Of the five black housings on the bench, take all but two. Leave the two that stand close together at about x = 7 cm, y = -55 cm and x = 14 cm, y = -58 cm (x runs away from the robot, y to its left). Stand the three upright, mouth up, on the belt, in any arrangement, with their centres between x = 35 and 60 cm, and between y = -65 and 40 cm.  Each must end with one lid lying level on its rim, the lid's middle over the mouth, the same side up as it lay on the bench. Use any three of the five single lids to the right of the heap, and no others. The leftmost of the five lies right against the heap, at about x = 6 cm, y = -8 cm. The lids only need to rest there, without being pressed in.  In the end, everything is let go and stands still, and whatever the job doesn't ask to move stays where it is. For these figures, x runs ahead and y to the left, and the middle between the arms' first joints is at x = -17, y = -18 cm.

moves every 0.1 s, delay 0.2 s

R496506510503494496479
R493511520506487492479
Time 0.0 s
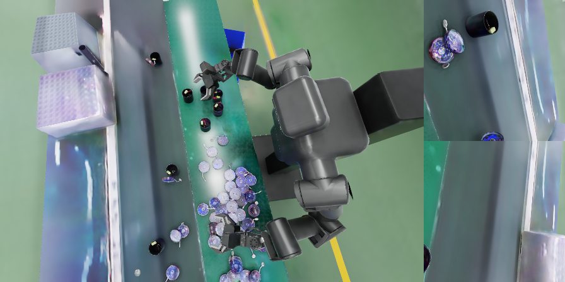C574 R479727380424558470464501593107e592718392 L497726216418557511515502599107e616717229

R488514532510483489484
R486516535512480487500
R486517537512480487500
R487519535511480487500
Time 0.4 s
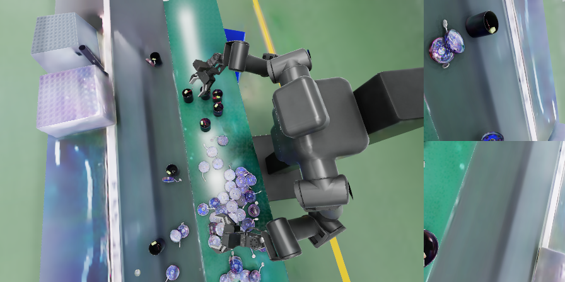C574 R475732389443572461443498582086e584709409 L497726216418557511515502599107e616717229

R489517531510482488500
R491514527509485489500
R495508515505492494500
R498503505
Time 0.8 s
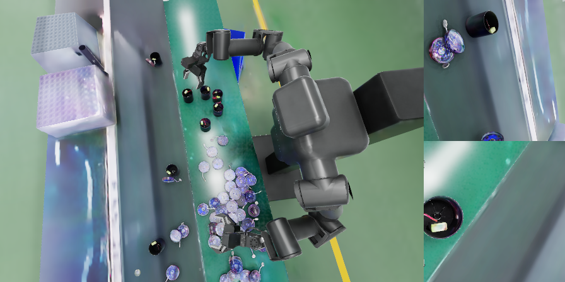C574 R471739402467586460423500564086e573696425 L497726216418557511515502599107e616717229

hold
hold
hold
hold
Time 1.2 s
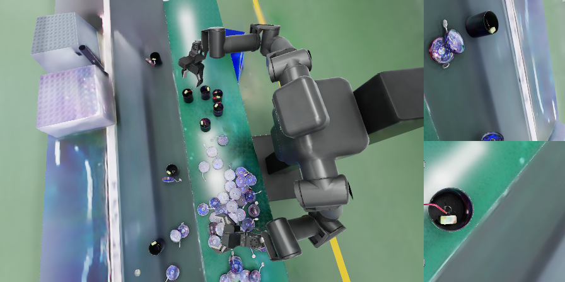C574 R470740403469587461422500562086e569692428 L497726216418557511515502599107e616717229

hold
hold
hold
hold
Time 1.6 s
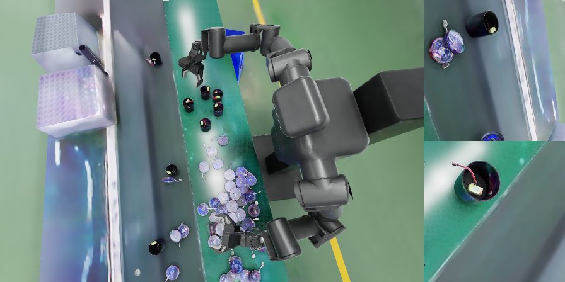C574 R470740403469587461422500562086e569692428 L497726216418557511515502599107e616717229

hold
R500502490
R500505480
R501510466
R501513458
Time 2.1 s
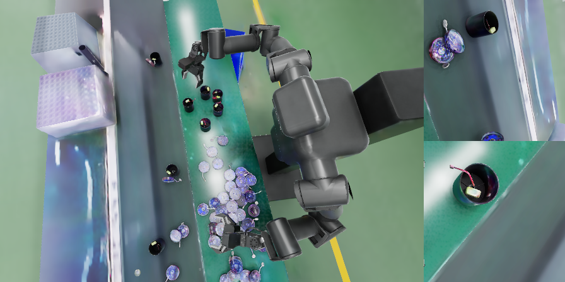C574 R470741399469587461422500562086e568694427 L497726216418557511515502599107e616717229

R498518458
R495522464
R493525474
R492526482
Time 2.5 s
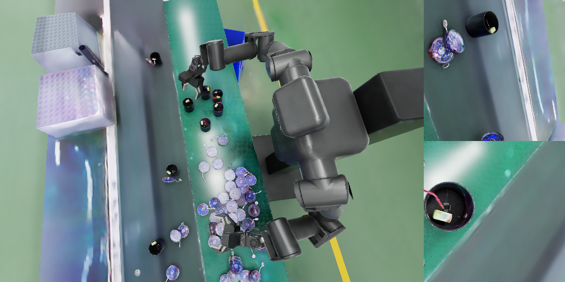C574 R469748384469587461422500562086e565699423 L497726216418557511515502599107e616717229

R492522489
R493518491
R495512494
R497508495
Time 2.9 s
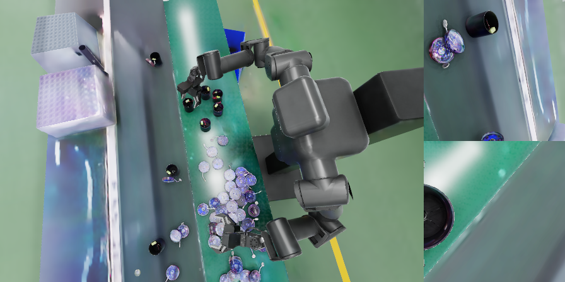C574 R466757379469587461422500562086e562703418 L497726216418557511515502599107e616717229

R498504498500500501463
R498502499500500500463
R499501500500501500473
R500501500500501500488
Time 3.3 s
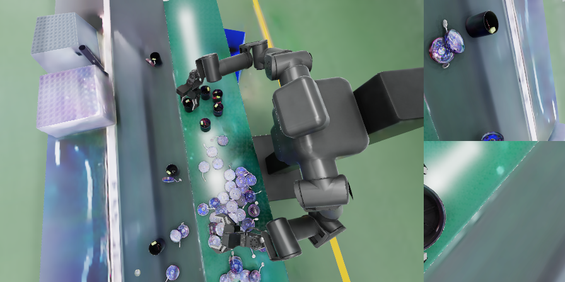C574 R465759378469587461421500562061e561704417 L497726216418557511515502599107e616717229

R500501500500501500488
R500501500500500500488
R498490499
R496479498500501500490
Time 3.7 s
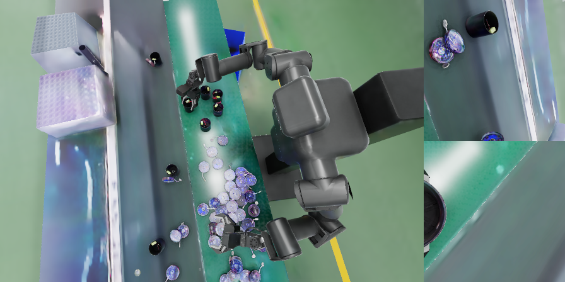C574 R465759377469587461422500562061e560704417 L497726216418557511515502599107e616717229

R475475490500502501490
R456478482500503501490
R444487474499503501490
R439495471499503501490
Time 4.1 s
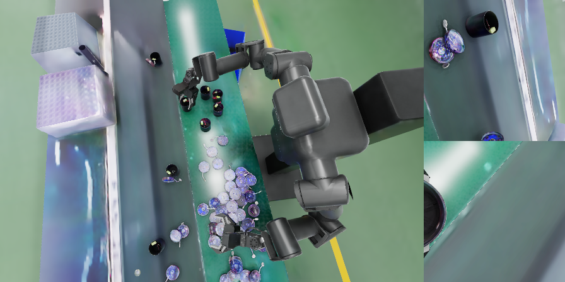C574 R457752374469587462424501565061e551703414 L497726216418557511515502599107e616717229

R445503475
R451505478500502501490
R467514485
R479520489500502501490
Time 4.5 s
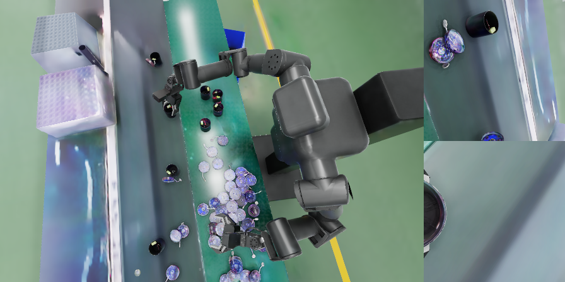C574 R436754365467587463426501567061e534704403 L497726216418557511515502599107e616717229

R491520497
R497514498
R499506500500501500525
R500503499500501500525
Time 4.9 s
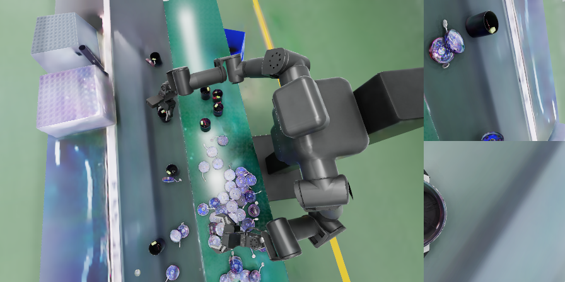C574 R430760362465586463427500568061e529704397 L497726216418557511515502599107e616717229

R500501500500500500519
R500501500500500500505
hold
hold
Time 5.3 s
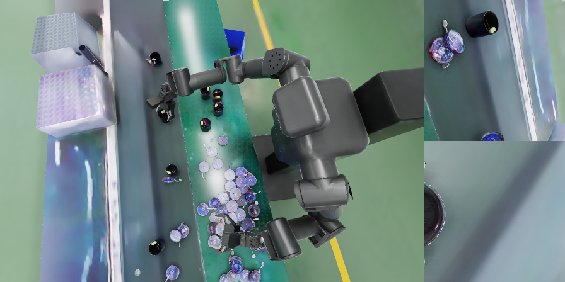C574 R430761362465586463427500569085e529704397 L497726216418557511515502599107e616717229

R505491504
R509483507500498500500
R523474509500496500500
R536471508500495500500
R550479501500494500500
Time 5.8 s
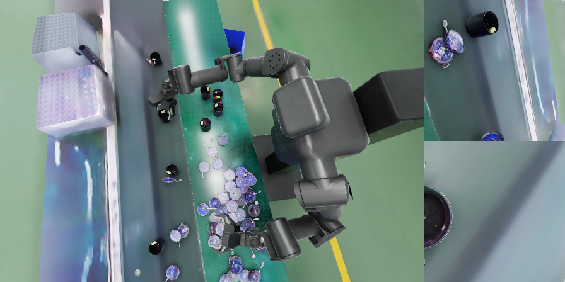C574 R435755364467586462425500567085e533704401 L497726216418557511515502599107e616717229

R559488495500493500500
R564494490500493499500
R564495491500493500500
R564494490500493500500
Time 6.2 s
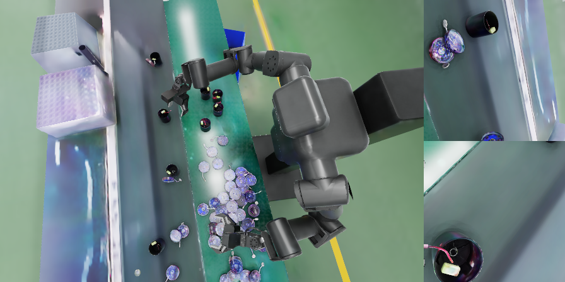C574 R457748362470586460420500560085e547704411 L497726216418557511515502599107e616717229

R564495491501493499500
R559495492500494500500
R555496493500495500500
R542497495500496499500
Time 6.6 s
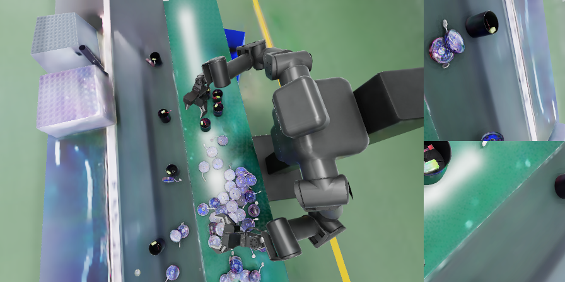C574 R482745358474586457414500552085e563704418 L497726216418557511515502599107e616717229

R529498496501497499500
R514499499
R505500500
hold
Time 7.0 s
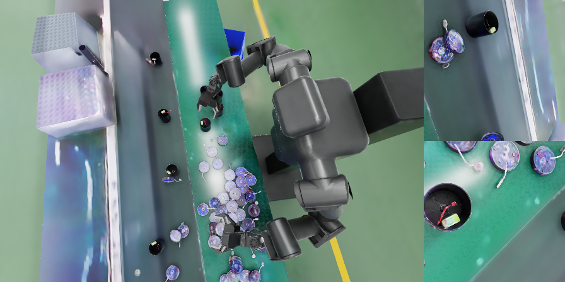C574 R494744356477587456412501548085e573702420 L497726216418557511515502599107e616717229

hold
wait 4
R497508494
R495516487
R495522482
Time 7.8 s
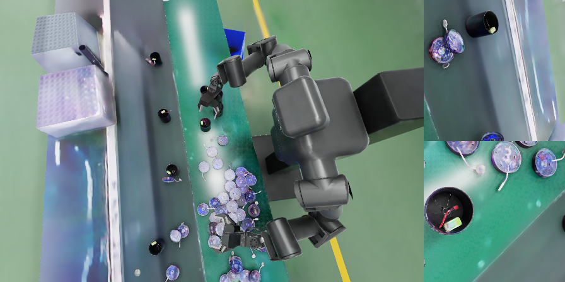C574 R494745356476587457412499548085e573703419 L497726216418557511515502599107e616717229

R494524481
R495522484
R496519487
R497513491
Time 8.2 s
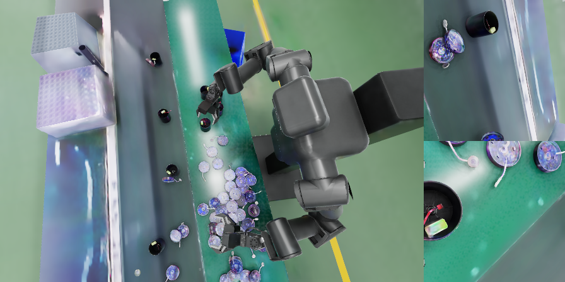C574 R492754350476587457412500548085e571706416 L497726216418557511515502599107e616717229

R498509493
R499504496499499500463
R500502497499499500463
R500501499500500500473
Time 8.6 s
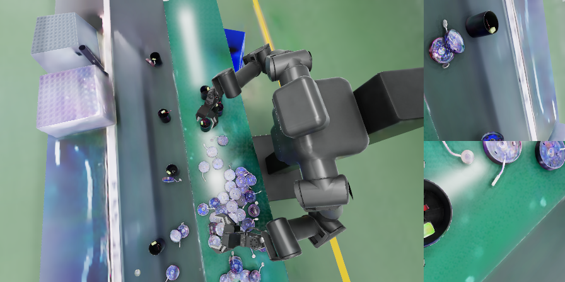C574 R490758348476587456412500548075e570708414 L497726216418557511515502599107e616717229

R500501499500500500488
R501501499500500500488
R501501499500500500488
R498489499500501500490
R495477498500502500490
R470474491499503501490
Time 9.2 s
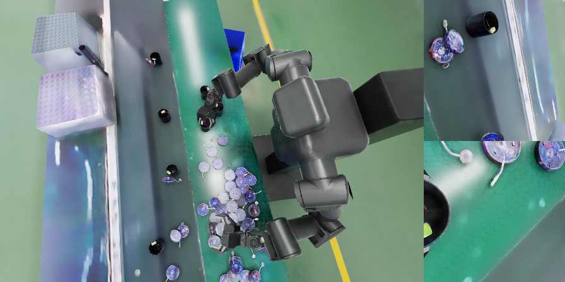C574 R491758348476587457413500549061e567708413 L497726216418557511515502599107e616717229

R447479487499503501490
R433487484499504501490
R429494484500504501490
R429498483500504501490
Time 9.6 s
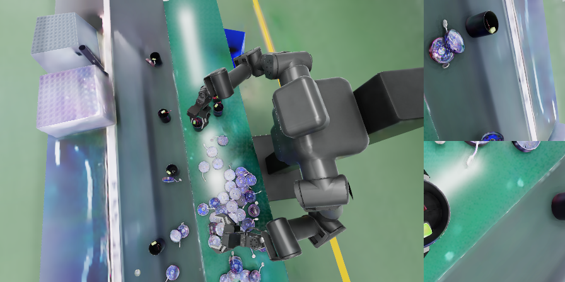C574 R473751344474587458415500553061e552709407 L497726216418557511515502599107e616717229

R428497483499505501490
R435500484499504501490
R441503486500504501490
R459513491500503500490
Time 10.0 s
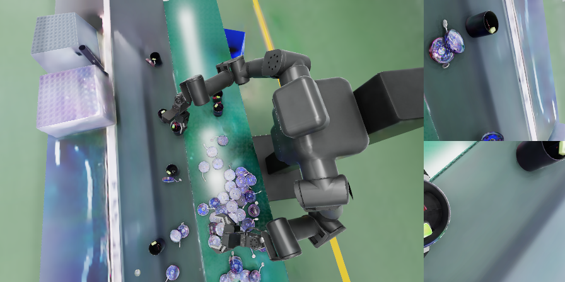C574 R446752338471586459419500559061e533708395 L497726216418557511515502599107e616717229

R473519493500502500490
R488520498
R496514498500501500490
R499506499500501500525
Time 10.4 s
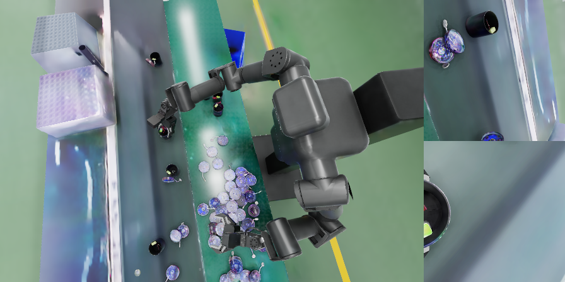C574 R434759335469587461421500562061e525706386 L497726216418557511515502599107e616717229

R501502499499501500525
R500500500499500500519
R500500499499500500505
hold
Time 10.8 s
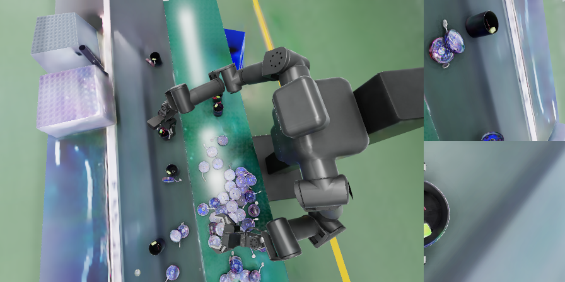C574 R434760335469587461422500562085e525706385 L497726216418557511515502599107e616717229

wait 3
R504488504
R508477509500499500500
R522468521501498500500
R536465528501497500500
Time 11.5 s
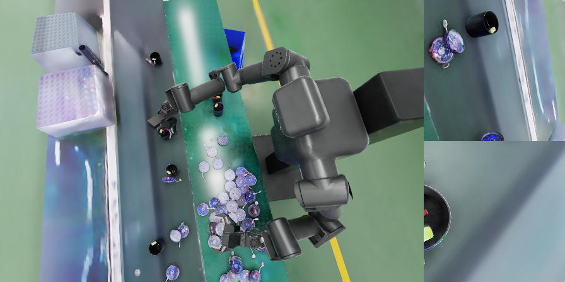C574 R435756336469586460421501562085e527706389 L497726216418557511515502599107e616717229

R549475533500496501500
R558486534500496501500
R565495535501497499500
R565495535501497499500
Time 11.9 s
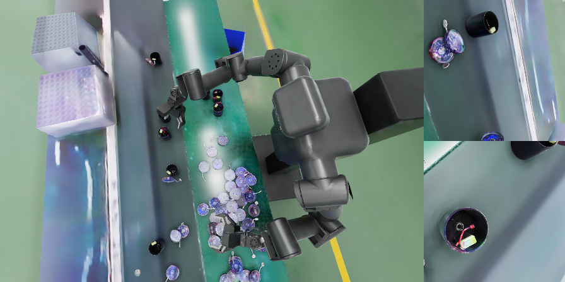C574 R454745348471586458418500558085e539705404 L497726216418557511515502599107e616717229

R565495535501496499500
R565495535501496500500
R566497535501497500500
R567500536500497499500
